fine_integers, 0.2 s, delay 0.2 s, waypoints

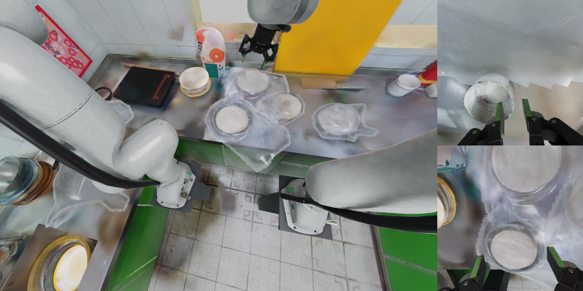R 509 -7 458, 2 21 -98, -9 -97 -21, 88. L 137 784 259, -5 11 -99, 33 -94 -12, 31. Camera -91 10 924, 37 14 -92, 16 -98 -9
50903,-719,45786,-29257,1394,-76,8760,13743,78357,25891,-29827,-5071,415,3082

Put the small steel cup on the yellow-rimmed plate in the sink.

50929,-728,45882,-29247,1428,-139,8760,13875,78784,23891,-29846,-5072,296,3007
